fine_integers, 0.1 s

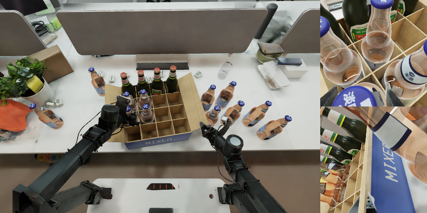R 306 -196 154, 84 49 -24, 9 -56 -82, 4. L 359 150 185, 72 -31 -61, -40 -92 0, 52. Camera -8 2 896, 48 0 -87, 0 -100 0
30555,-19612,15393,-19120,4642,-11039,394,35929,15000,18479,26146,-5353,12794,5154

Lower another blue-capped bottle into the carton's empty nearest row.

30555,-19613,15386,-19143,4632,-11035,0,34540,15632,18448,26518,-5411,12231,6208
